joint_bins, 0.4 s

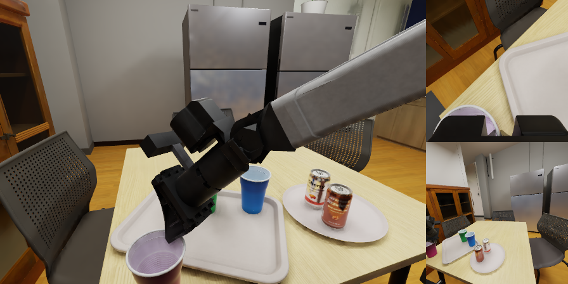R joints 41 127 95 -13 -8 5, 403 383 108, 43 56 -71, 68 -72 -16, 5. Camera 104 413 385, 89 -31 -32, -33 -94 0

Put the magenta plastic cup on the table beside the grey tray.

128 128 128 129 128 127 120
